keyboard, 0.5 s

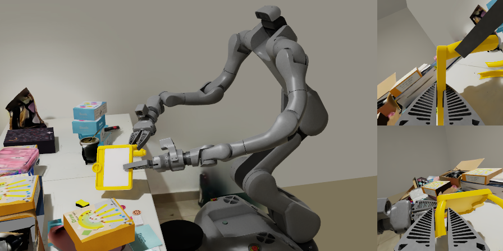R -229 697 1638, -20 27 -94, -94 20 26, 29. L -252 750 1552, -98 17 3, 13 58 81, 13. Base. Camera 881, 0 34 94, 100 0 0

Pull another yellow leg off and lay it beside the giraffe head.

R> d1 f8 w20 j1 x18 L> d1 f3 w4 x13
